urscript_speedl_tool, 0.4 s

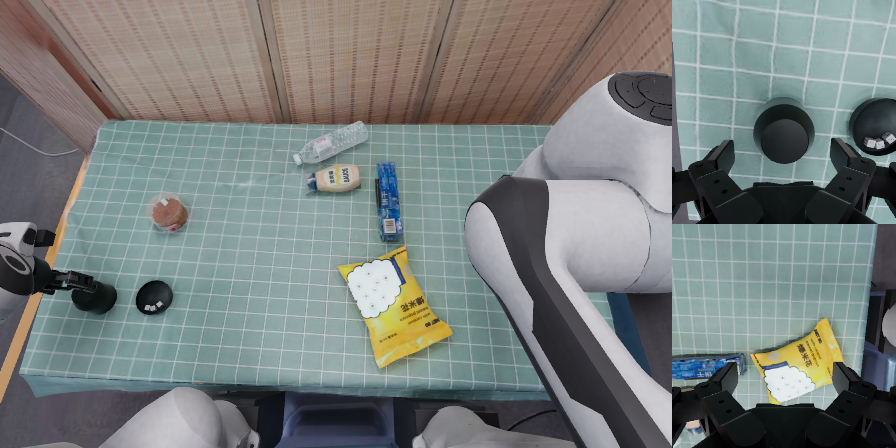R 244 549 195, 1 100 -1, -2 -1 -100, 85. L -592 772 170, 2 100 1, 100 -2 5, 85. Camera 872, -2 92 38, 100 2 0

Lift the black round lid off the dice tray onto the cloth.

speedl(in_tool([0.000, 0.000, 0.000, 0.00, 0.00, 0.00]), a=5) # right
rq_move(0) # right
speedl(in_tool([-0.001, 0.000, -0.067, 0.01, 0.00, -0.01]), a=5) # left
rq_move(1) # left
